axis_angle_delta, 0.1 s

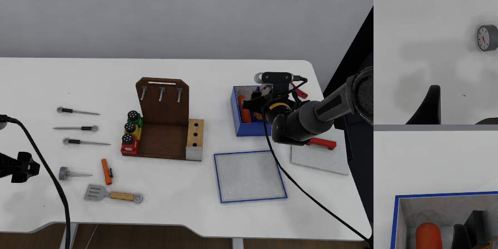R 478 -215 93, 86 0 -51, 0 -100 -1, 43. L 216 347 158, 34 -1 -94, -1 -100 1, 80. Camera 9 -10 634, 56 1 -83, 2 -100 0

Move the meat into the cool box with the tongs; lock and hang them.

right position: 0.0 -0.1 2.3; rotation: -0.31 0.24 -0.92 0.3; gripper: 4.1
left position: 0.0 0.0 0.0; rotation: -0.95 0.21 0.21 0.1; gripper: 8.0
